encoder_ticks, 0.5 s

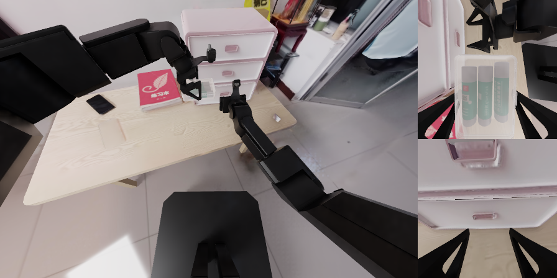R joints -24 8 34 -83 -15 -24 32, 689 -87 74, 92 12 -37, 13 -99 1, 74. L joints 75 -29 -78 79 78 -33 -71, 610 62 186, 5 -37 -93, -99 -15 0, 90. Torso joints 160. Base. Camera 217 23 483, 50 -1 -87, -1 -100 1
1772,2144,2432,1098,1873,1772,2416,74,2906,1720,1162,2946,2936,1673,1238,90,160,0,0,2048

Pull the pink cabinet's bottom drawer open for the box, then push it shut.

1769,2143,2433,1105,1873,1773,2415,75,2921,1717,1136,2944,2943,1675,1257,79,160,0,0,2048
